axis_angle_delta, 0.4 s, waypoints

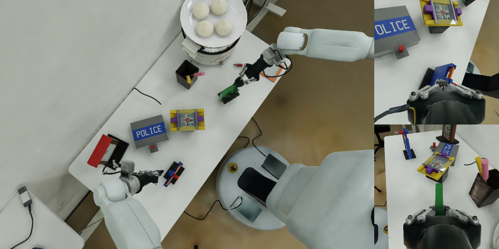R 467 -253 165, 25 65 -71, 93 -36 0, 18. L 498 256 179, -25 -44 -87, -81 -40 43, 0. Camera 434 161 1176, 10 -13 -99, -80 -60 0

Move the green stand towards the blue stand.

right position: -3.6 7.0 -0.4; rotation: 0.04 -0.01 1.00 15.3; gripper: 0.0
left position: 0.0 0.0 0.0
